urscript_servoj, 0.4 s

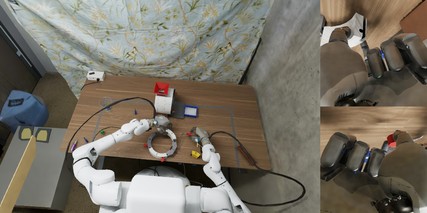R joints -79 -40 -9 -132 -32 -37 16, 475 -189 68, 17 45 -87, -91 41 3, 16, tips -32 -159 231, -31 -185 232, -9 -152 134, 12 -153 130, 32 -157 124. L joints 17 48 67 -105 24 0 -13, 490 -32 68, -11 -24 -97, 87 -49 2, 21, tips -52 153 226, -52 185 228, -23 155 127, -2 156 126, 18 164 119. Camera -106 5 1329, 54 2 -84, 6 -100 1
servoj([-1.3709, -0.7029, -0.1642, -2.3027, -0.5593, -0.6512, 0.2866]) # right
rq_move(212) # right
set_thumb([-0.032, -0.159, 0.231]) # right
set_index([-0.031, -0.185, 0.232]) # right
set_middle([-0.009, -0.152, 0.134]) # right
set_ring([0.012, -0.153, 0.130]) # right
set_little([0.032, -0.157, 0.124]) # right
servoj([0.2889, 0.8410, 1.1726, -1.8364, 0.4222, -0.0045, -0.2345]) # left
rq_move(199) # left
set_thumb([-0.052, 0.153, 0.226]) # left
set_index([-0.052, 0.185, 0.228]) # left
set_middle([-0.023, 0.155, 0.127]) # left
set_ring([-0.002, 0.156, 0.126]) # left
set_little([0.018, 0.164, 0.119]) # left

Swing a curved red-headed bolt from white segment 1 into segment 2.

rq_move(255) # right
set_thumb([-0.033, -0.159, 0.231]) # right
servoj([0.3009, 0.8204, 1.1905, -1.7850, 0.4388, -0.0282, -0.2046]) # left
rq_move(255) # left
set_middle([-0.023, 0.155, 0.128]) # left
